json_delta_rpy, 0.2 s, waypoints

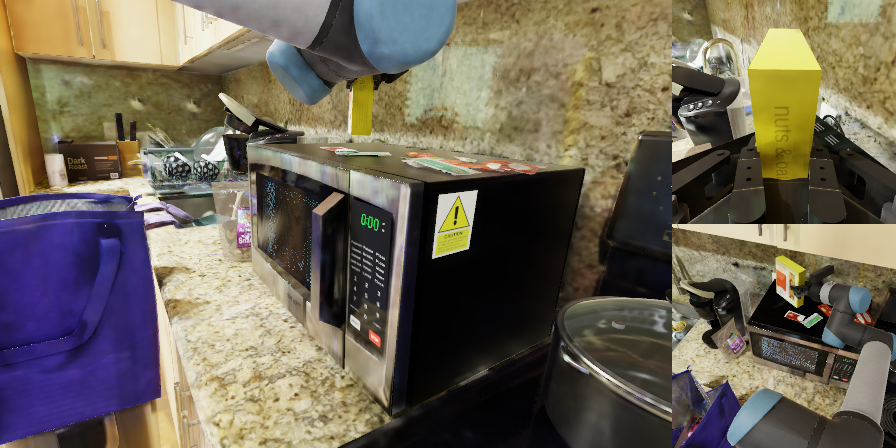R 859 1 406, 67 66 -34, 70 -71 0, 28. Camera 323 -449 349, 70 66 -28, 69 -72 3

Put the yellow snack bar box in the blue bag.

{"arm": {"position": {"x": -66.6, "y": 22.8, "z": 16.8}, "rotation": {"roll": 2.1, "pitch": 5.8, "yaw": -3.4}, "grip": 0.00}}
